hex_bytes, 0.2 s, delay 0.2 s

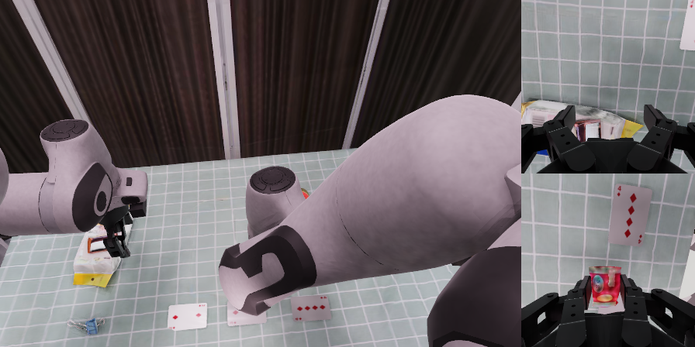R 20 729 324, 2 100 -5, 22 -5 -97, 32. L -310 693 417, -1 100 1, 17 1 -99, 78. Camera 809, -1 75 66, 100 1 0

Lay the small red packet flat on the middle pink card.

7318698907FC7F3882CE66F177F8418108077EC14F
